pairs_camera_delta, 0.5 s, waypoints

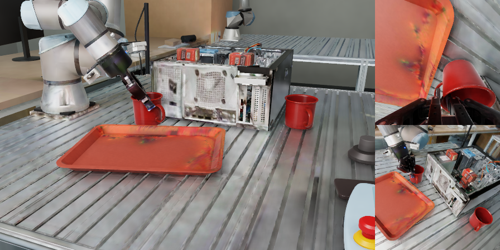R -106 -58 985, 57 74 35, -18 -30 94, 14. Camera 352, 0 -94 -34

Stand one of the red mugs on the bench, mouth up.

position x=+0 y=+4 z=+2 rotation rx=+0.0 ry=+0.2 rz=+0.1 grip=-13
